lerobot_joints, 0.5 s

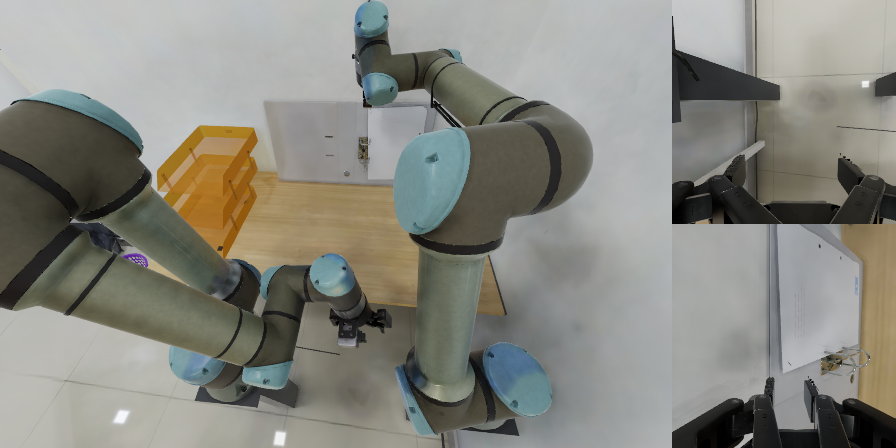R joints 104 -64 68 -128 -99 -76, 762 -25 369, 57 -2 -82, -82 3 -57, 32. L joints -3 -100 151 -157 -90 -90, 116 -39 57, -1 -25 -97, 4 97 -25, 88. Camera -102 -11 771, 63 9 -77, 9 -100 -5
{"right_j1.pos": 103.5, "right_j2.pos": -64.2, "right_j3.pos": 67.9, "right_j4.pos": -128.2, "right_j5.pos": -99.0, "right_j6.pos": -76.3, "right_grip.pos": 36, "left_j1.pos": -3.3, "left_j2.pos": -99.8, "left_j3.pos": 151.0, "left_j4.pos": -156.9, "left_j5.pos": -89.9, "left_j6.pos": -90.3, "left_grip.pos": 100}

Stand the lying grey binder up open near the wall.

{"right_j1.pos": 100.2, "right_j2.pos": -75.3, "right_j3.pos": 76.7, "right_j4.pos": -126.3, "right_j5.pos": -97.1, "right_j6.pos": -79.1, "right_grip.pos": 36, "left_j1.pos": -3.3, "left_j2.pos": -99.8, "left_j3.pos": 151.0, "left_j4.pos": -156.9, "left_j5.pos": -89.9, "left_j6.pos": -90.3, "left_grip.pos": 100}
